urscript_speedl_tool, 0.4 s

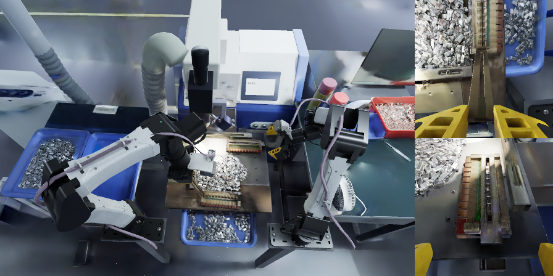R 256 828 528, -86 51 5, 6 0 100, 89. L -56 698 324, 22 97 -5, -10 -3 -99, 19. Camera 871, 0 83 55, 100 0 0

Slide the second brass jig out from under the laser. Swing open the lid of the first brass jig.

speedl(in_tool([0.000, 0.000, 0.000, 0.00, 0.00, 0.00]), a=5) # right
rq_move(12) # right
speedl(in_tool([0.105, 0.000, 0.011, 0.01, -0.49, 0.01]), a=5) # left
rq_move(211) # left
